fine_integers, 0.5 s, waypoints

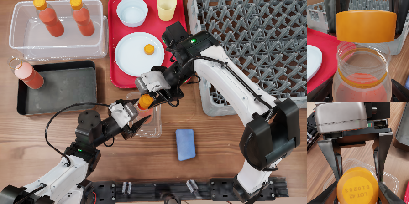R 253 38 190, -35 66 -66, 89 46 -1, 38. L 243 60 126, 53 -81 -26, -84 -55 -2, 60. Camera 24 31 890, 30 -1 -95, -3 -100 0
25344,3752,18956,-12319,-20101,-5387,3801,24294,6037,12645,18623,-10230,14426,5959

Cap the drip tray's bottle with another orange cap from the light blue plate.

24384,4409,18357,-12108,-19868,-4897,3380,23572,6763,9841,19651,-9939,13432,4846
